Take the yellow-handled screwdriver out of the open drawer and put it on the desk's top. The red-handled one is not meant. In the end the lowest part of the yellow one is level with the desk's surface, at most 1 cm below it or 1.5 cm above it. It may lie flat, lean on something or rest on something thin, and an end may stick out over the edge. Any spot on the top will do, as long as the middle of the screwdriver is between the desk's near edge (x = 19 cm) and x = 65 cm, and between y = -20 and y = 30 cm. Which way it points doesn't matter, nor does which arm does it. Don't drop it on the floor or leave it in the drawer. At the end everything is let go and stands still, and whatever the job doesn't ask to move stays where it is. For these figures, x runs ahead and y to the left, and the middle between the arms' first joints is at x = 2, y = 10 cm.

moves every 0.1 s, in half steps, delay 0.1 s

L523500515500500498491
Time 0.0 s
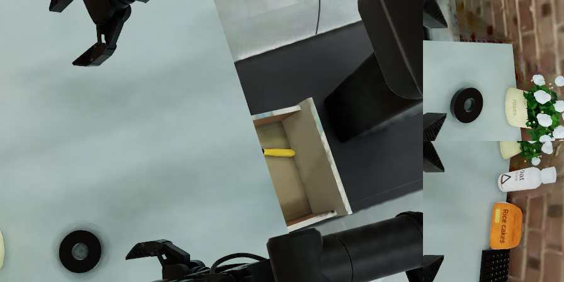C581 R426701327425556466458498591108e552664377 L459704215421559485484504599108e591665246

L546500531500500496491
L562504541500502496482
L564504546500502496486e569480492
L554504537500502496491e557478481
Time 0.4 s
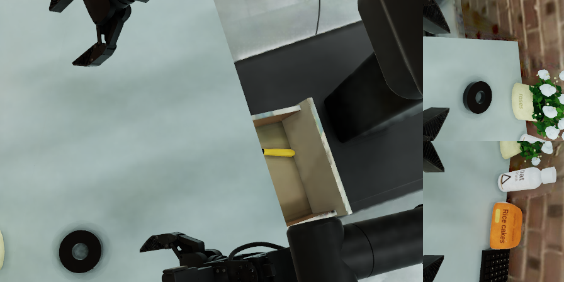C581 R426701327425556466458498591108e552664377 L468704221422560485484504599096e598663248

L554502535498504494487
L560502541500502494490
L558504541502502494492
L558506541502502494487e552472493
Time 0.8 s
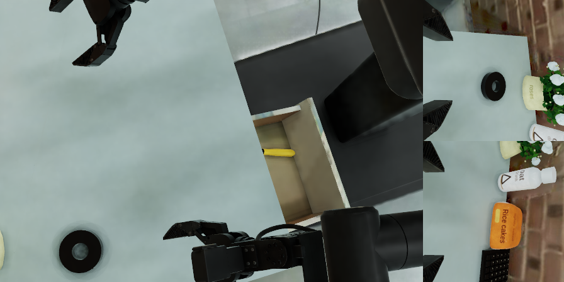C581 R426701327425556466458498591108e552664377 L479704228424563486486505599082e609659247

L560504541500502494490e555468487
L558504539500504494492
L558504543502504492487
L562504543502502492489
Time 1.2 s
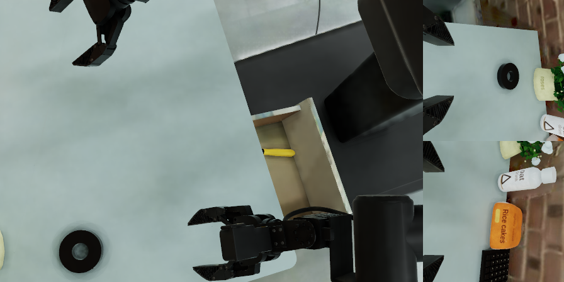C581 R426701327425556466458498591108e552664377 L491705236426567488487504599069e620652247

L558504541502502494492
L560506541502504492488e545460488
L562506541502504492490e545458484
L556504541502504492492
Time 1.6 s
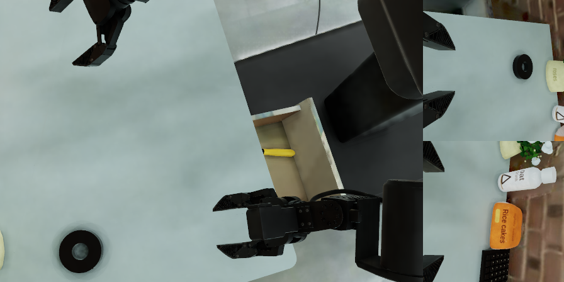C581 R426701327425556466458498591108e552664377 L502706243429570490489503599058e628646247

L558506543502502492487
L562506543502504492489
L560508543504504492492
L558510539505504490500
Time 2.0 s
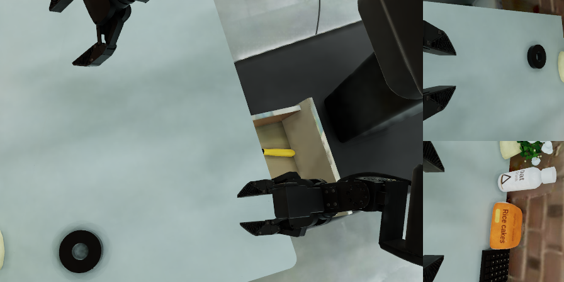C581 R426701327425556466458498591108e552664377 L513707251432573492491502600045e635638247

L562514541505504490500
L558514539504504492500e525458485
L558520541507504490500e521460483
L560526541507506488500
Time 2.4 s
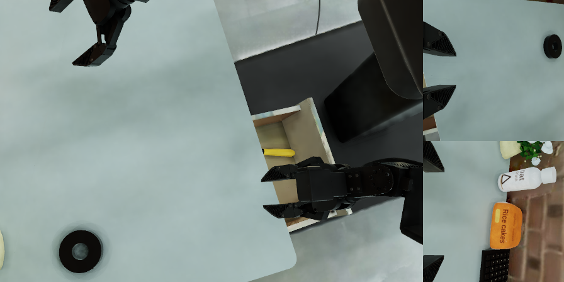C581 R426701327425556466458498591108e552664377 L525709260437577497494499600043e641629246

L556524539505506490500
L554528539505504490500
L554536541505504488500
L550536539505504490500
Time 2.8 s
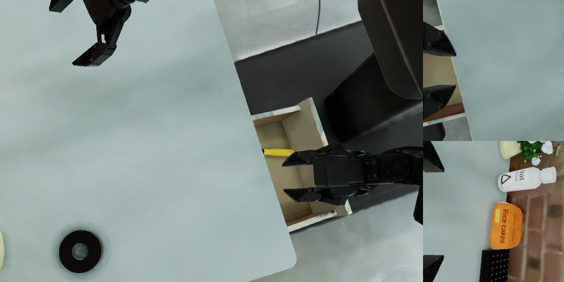C581 R426701327425556466458498591108e552664377 L536715267443582501497496600043e644625245

L538542536503502490500
L534554538501502490500
L522552535500502492500
L518556531500500492500
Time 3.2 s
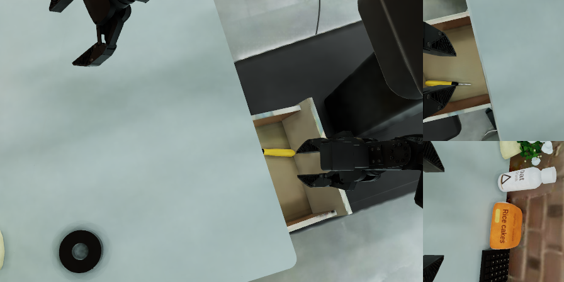C581 R426701327425556466458498591108e552664377 L543725274448585503498495600043e643626247

L515562527500500494500
L513560525500500496500
L509562523500502496500
L507566524500502494500
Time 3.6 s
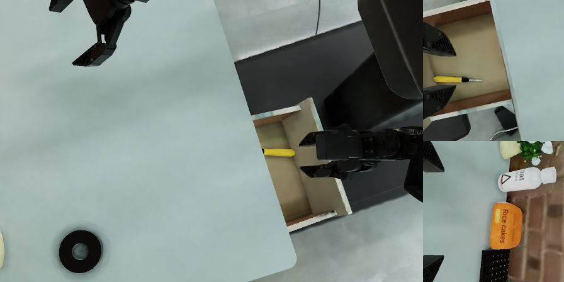C581 R426701327425556466458498591108e552664377 L546737279451587503498495600043e640632250

L505562520
L501562520498500496500
L501568520498502494500
L495562520e466542502
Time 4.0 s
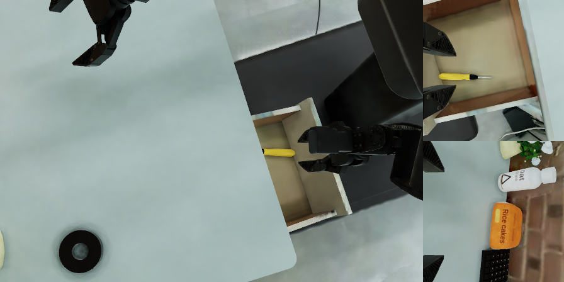C581 R426701327425556466458498591108e552664377 L547749282455589503499496600043e636638253

L493562516498500496500e462542500
L493568516496502494500
L491564516498500494500
L491564516498500496500
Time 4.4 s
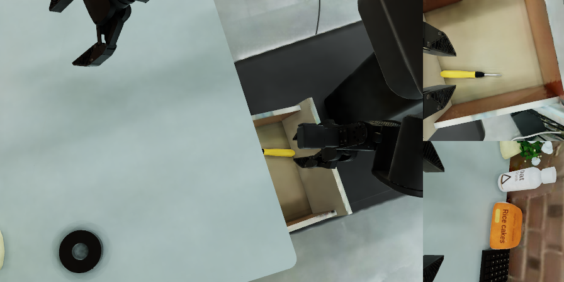C581 R426701327425556466458498591108e552664377 L547762285458591502499498600043e628646255

L491564516496500496500e452540505
L493560516496500496500e450538499
L490536507
L494530508498500498500
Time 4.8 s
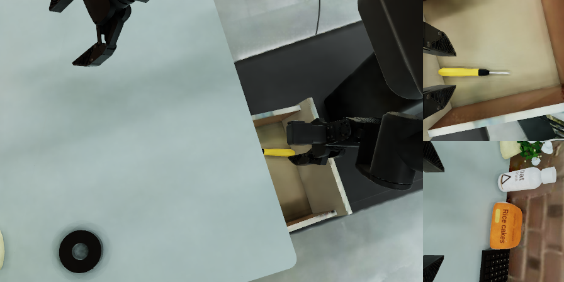C581 R426701327425556466458498591108e552664377 L546775288461592499499500600043e620653257

L496530508496498498500
L496528508e468520494
L496524506e469520484
L494520502498504498500
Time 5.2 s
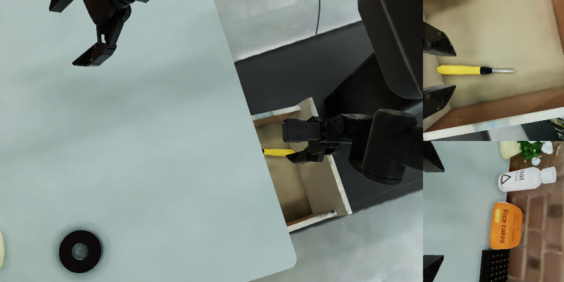C581 R426701327425556466458498591108e552664377 L545781289462593497497502600043e615656258

L496516504
L496514504
L498514506498498500500
L498514506e477512489
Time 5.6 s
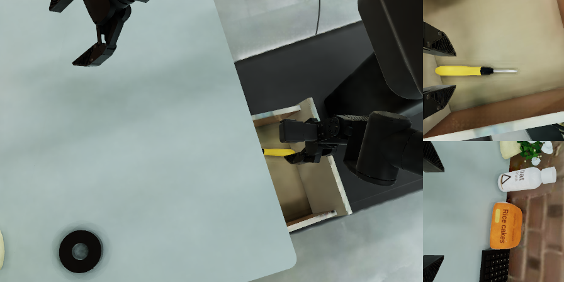C581 R426701327425556466458498591108e552664377 L545783289464593497498503600043e612658257

L496510506e475512481
L494506496
hold
hold
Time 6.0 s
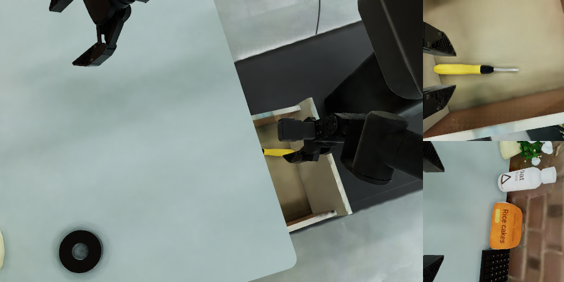C581 R426701327425556466458498591108e552664377 L545785290464593496497503600043e608659256

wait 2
L498518498
L494534496
L488542497
L486540499500500498500
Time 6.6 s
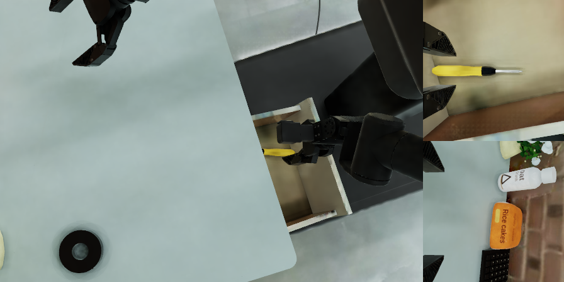C581 R426701327425556466458498591108e552664377 L544791289463593496498503600043e604661257

L490530499e458514500
L488524499e462512496
L490522497
L494520502
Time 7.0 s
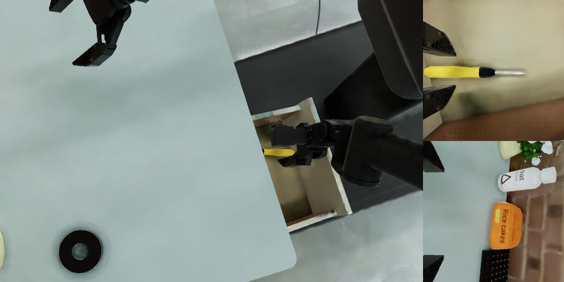C581 R426701327425556466458498591108e552664377 L543797288465593495497504600043e597664258

L494516506
L494508504
L494508506
L494512506e472506498
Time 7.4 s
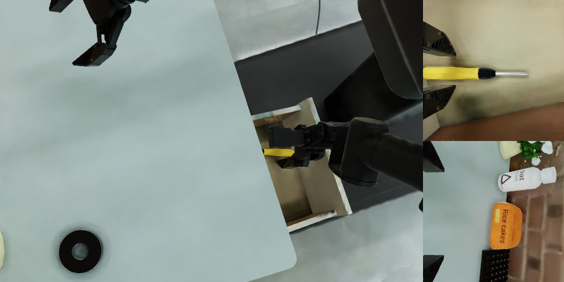C581 R426701327425556466458498591108e552664377 L542799288465593495497504600043e593665259

L494514506e468506500
L492510500
L496504504500502500460
L496500508500500500460
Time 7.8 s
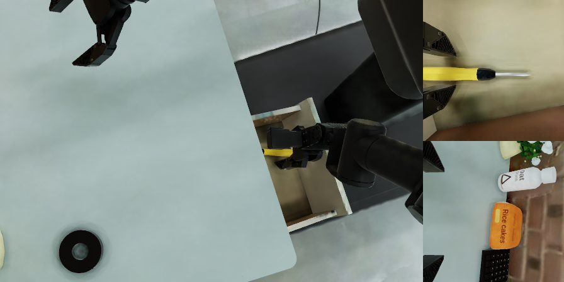C581 R426701327425556466458498591108e552664377 L542801287464593495498504600033e589665260

L498500508500500500467
L498500506502500500486
L498498506502500500486
L498498506502500500485
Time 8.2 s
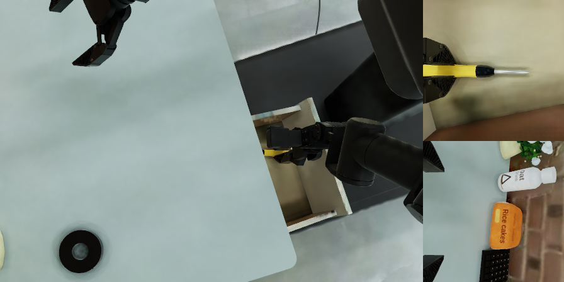C581 R426701327425556466458498591108e552664377 L541801288465593495497504600015e589665260

L498500504
hold
hold
hold
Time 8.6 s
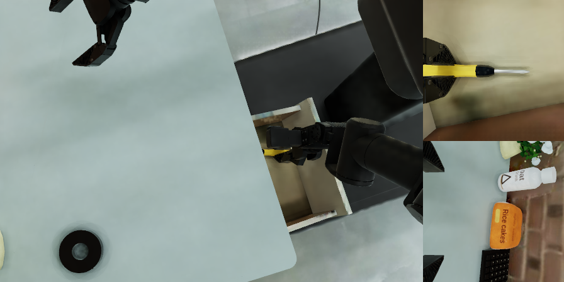C581 R426701327425556466458498591108e552664377 L541801288465593496498504600015e590665259

L506476504
L512456505
L524434501
L530420504
L532406506
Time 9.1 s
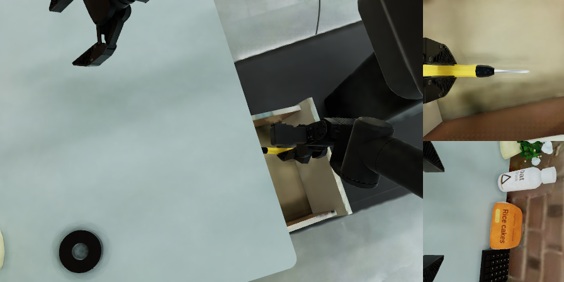C581 R426701327425556466458498591108e552664377 L543791288465593495497504600016e600663252

L534402504
L536400502506504502490
L538402498510506505490
L541404490514510507490
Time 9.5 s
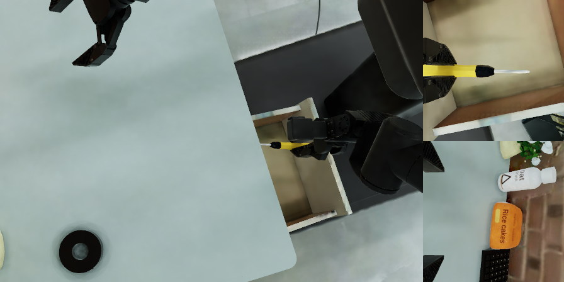C581 R426701327425556466458498591108e552664377 L550769288463593499499500600016e614654238

L541404490518512509490
L533402484514510507490
L527402481510508505490
L514402473504504502490
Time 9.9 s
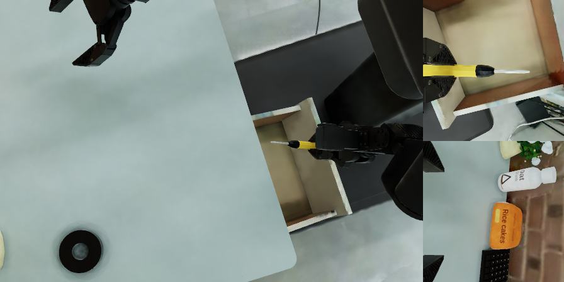C581 R426701327425556466458498591108e552664377 L555752286459590510506491599016e621643223

L508402466500502498490
L496402466498504498490
L488404461
L468412464496502496490
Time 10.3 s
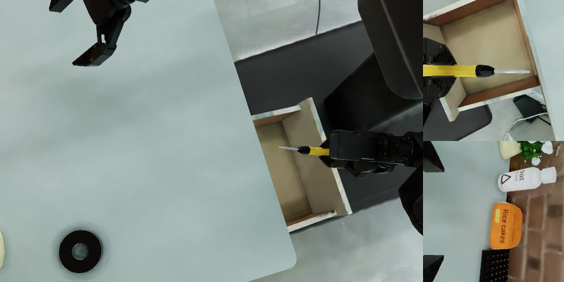C581 R426701327425556466458498591108e552664377 L556730278460591511508491599016e621633210

L452418467495502490490
L431434472493502490490
L424452470492502492490e467550516
L425464476494500494490e467558526
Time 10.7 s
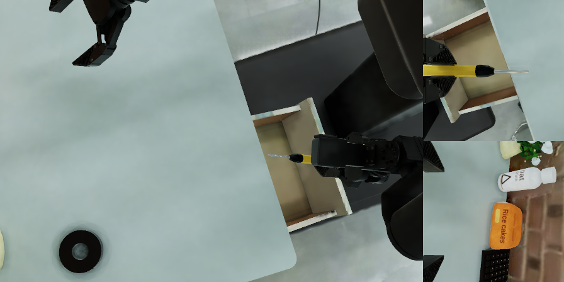C581 R426701327425556466458498591108e552664377 L549719274469595509509494599016e615633206

L423472472492498492490
L421480472493498488490
L419484472492498492490
L419494474494500492490
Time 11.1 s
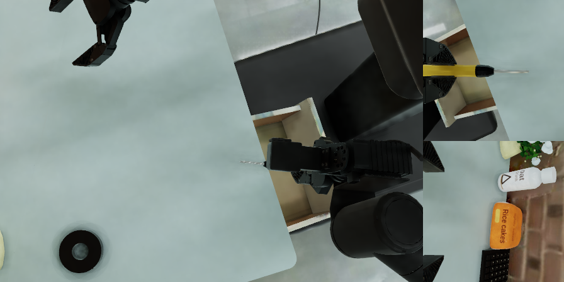C581 R426701327425556466458498591108e552664377 L536714270479598505508497600016e604645210

L425502480497502488490e378512465
L425506478495500488490e367484443
L428512470491502487490
L431518476493502488490
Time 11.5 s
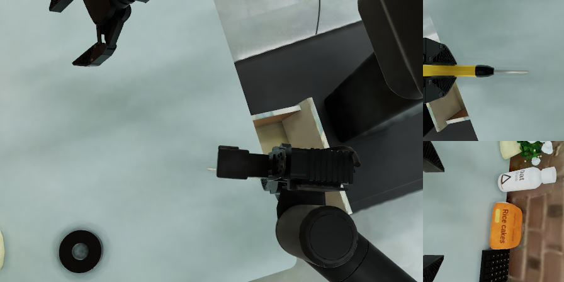C581 R426701327425556466458498591108e552664377 L521715266490599503508498600016e581648206

L435518482495502490490
L459512488496502494490
L468512490498500496490
L472516494498500494490e454482491
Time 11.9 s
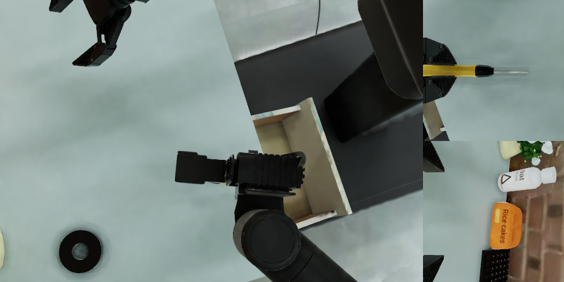C581 R426701327425556466458498591108e552664377 L512717263495600501509500600016e566646204

L472516496e449476487
L475512489496502498490
L483512489496500496490
L486508497
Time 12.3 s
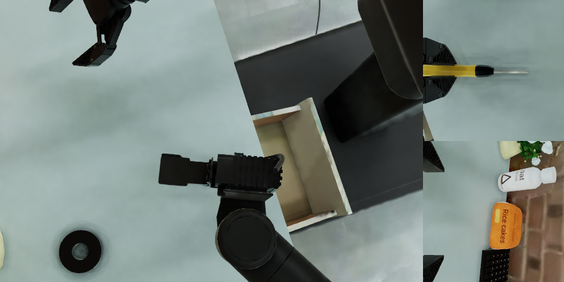C581 R426701327425556466458498591108e552664377 L507720263498600500509500600016e558643203

L488508497500500498490e469476488
L488508495500500496490e463470484
L485508485
L488508491
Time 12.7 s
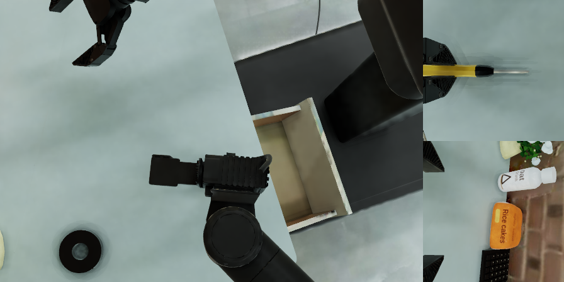C581 R426701327425556466458498591108e552664377 L504721262500600501508499600016e554641203

L496504500
Le488490495
Le488490495
L500500494
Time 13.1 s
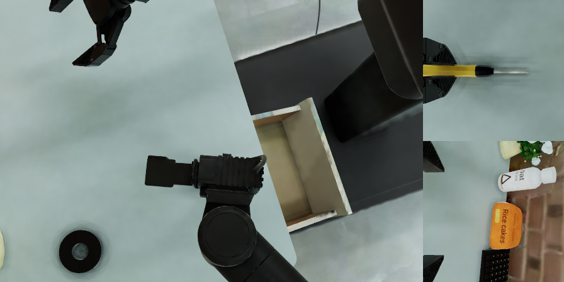C581 R426701327425556466458498591108e552664377 L503722263500600501509499600016e552640202

L502502496
L502502496
hold
hold
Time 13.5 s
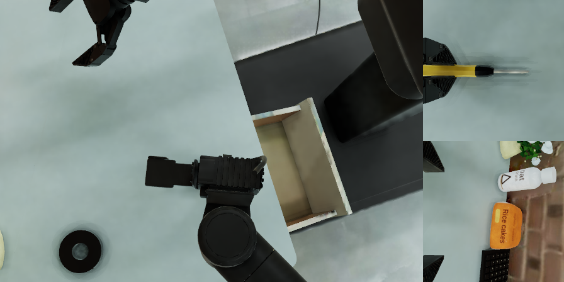C581 R426701327425556466458498591108e552664377 L504722262500600500509500600016e552639202

hold
hold
L500506500
L500512500
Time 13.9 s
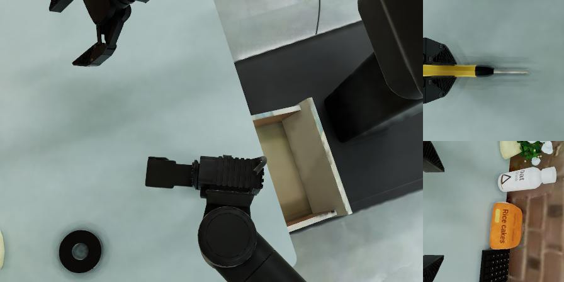C581 R426701327425556466458498591108e552664377 L503722262500600500509500600016e552639202

L502514500
L504516504e484490499
L502516506e482488497
L500500500
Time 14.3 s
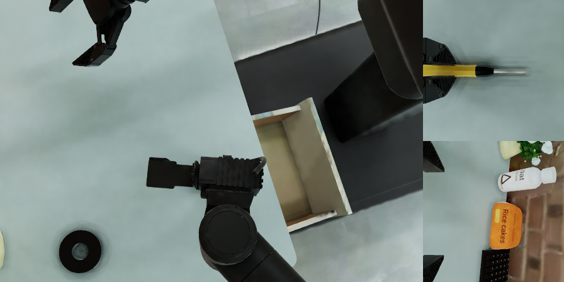C581 R426701327425556466458498591108e552664377 L503724263500600501508499600016e551639202

L500500500
hold
L500498504
hold
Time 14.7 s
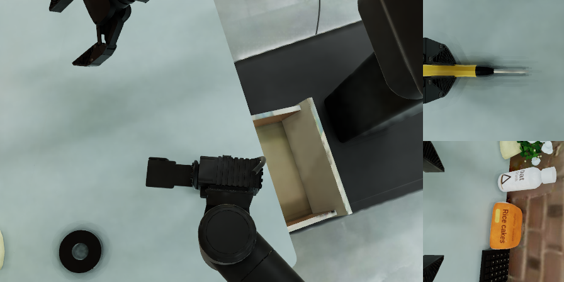C581 R426701327425556466458498591108e552664377 L503724262500600500508500600016e551638202

L500500502502500500535
L500500502502500500535
L498500500500500500531
L500500498500500500514
hold
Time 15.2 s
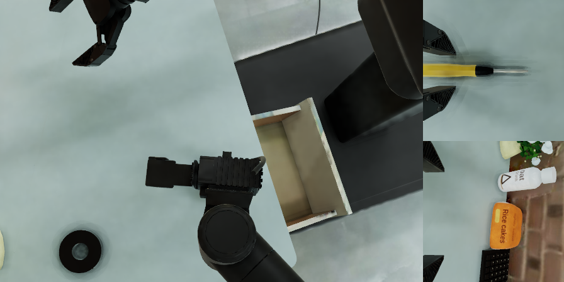C581 R426701327425556466458498591108e552664377 L503724262500600501508499600049e550638202

hold
hold
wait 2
L500484500
L500470500
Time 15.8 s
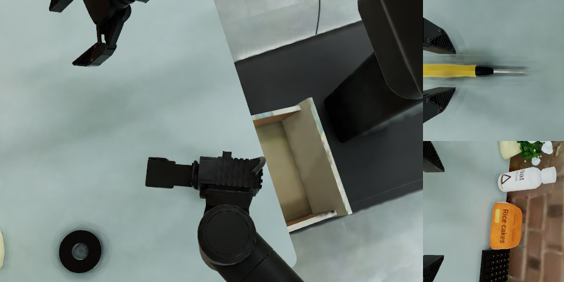C581 R426701327425556466458498591108e552664377 L504723263501600501509499600050e551638201

L496450498
L496438498500500504500
L494434500499500512500e500456468
L496434500501500516500e506452462
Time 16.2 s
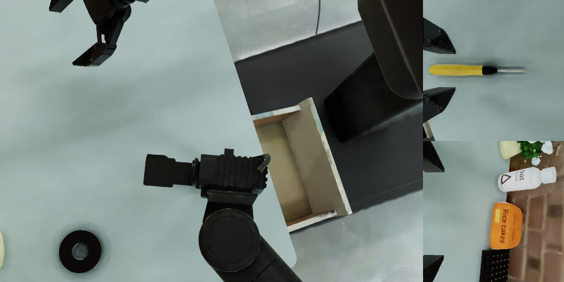C581 R426701327425556466458498591108e552664377 L503712263497600501508499600050e552634198

L500444498501500518500
L500454498501500518500
L502476500501500510500
L500492502e500488494
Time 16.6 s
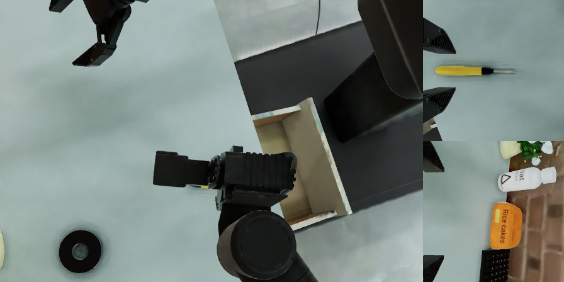C581 R426701327425556466458498591108e552664377 L503703262487599502508499600050e554628193

Le494490498
hold
hold
hold
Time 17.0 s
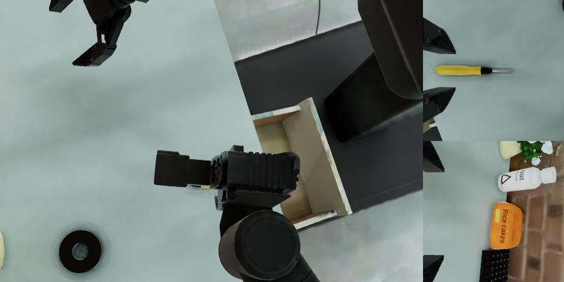C581 R426701327425556466458498591108e552664377 L503703263486599502508499600050e554627192

hold
hold
hold
hold
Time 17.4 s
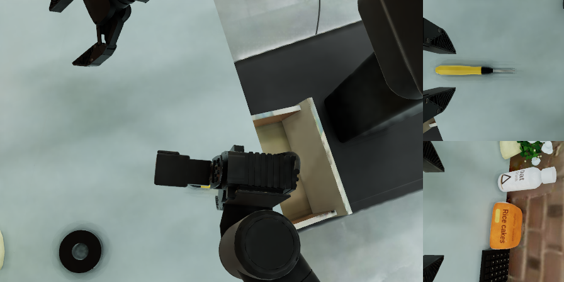C581 R426701327425556466458498591108e552664377 L503703263486599502508499600050e554627192

hold
hold
hold
hold
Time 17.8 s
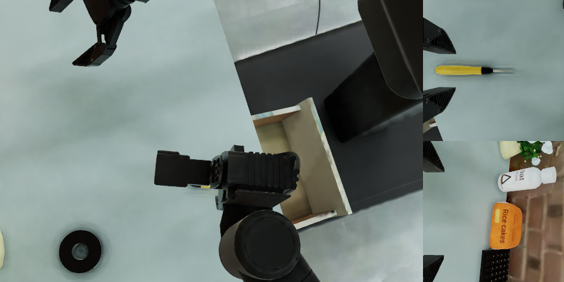C581 R426701327425556466458498591108e552664377 L503703263486599502508499600050e554627192

hold
hold
hold
hold
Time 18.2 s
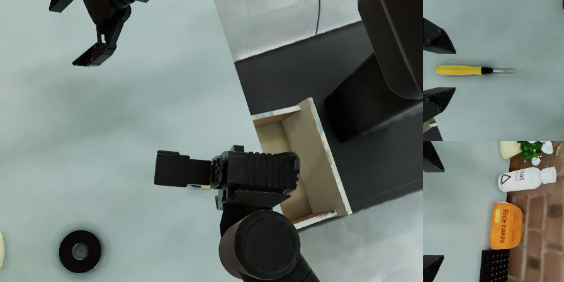C581 R426701327425556466458498591108e552664377 L503703263486599502508499600050e554627192

done
